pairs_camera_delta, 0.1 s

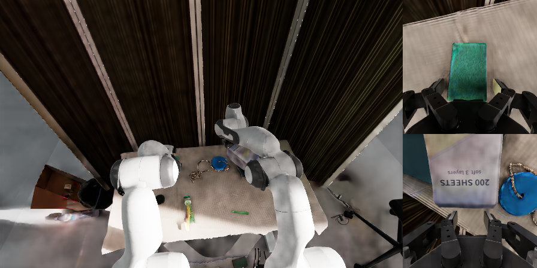R 190 68 1352, 2 69 72, -76 49 -44, 46. L -194 207 1320, 9 35 93, 98 12 -13, 85. Camera 1131, -2 -67 -74

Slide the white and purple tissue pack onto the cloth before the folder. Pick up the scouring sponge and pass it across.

R: position x=-1 y=+2 z=+20 rotation rx=+1.5 ry=+0.2 rz=+0.4 grip=+1 | L: position x=-3 y=+0 z=+4 rotation rx=+0.4 ry=+0.7 rz=+0.9
